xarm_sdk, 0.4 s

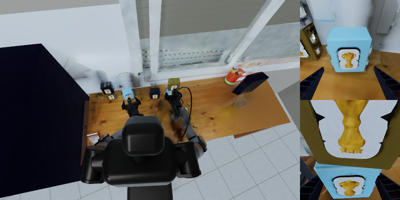R 574 -265 89, 95 10 -31, 10 -99 1, 86. L 516 119 76, 91 27 -31, 28 -96 -1, 103. Camera -36 -50 1242, 42 -1 -91, -5 -100 -1
right.set_servo_cartesian([573.7, -264.8, 88.9, 178.7, -72.0, 7.2])
right.set_gripper_position(707)
left.set_servo_cartesian([515.8, 118.6, 76.3, -178.9, -72.1, 15.1])
left.set_gripper_position(844)

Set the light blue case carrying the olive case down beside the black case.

right.set_servo_cartesian([573.8, -264.4, 77.6, 179.1, -71.9, 6.7])
right.set_gripper_position(576)
left.set_servo_cartesian([534.2, 123.8, 75.3, -179.0, -72.0, 15.2])
left.set_gripper_position(850)
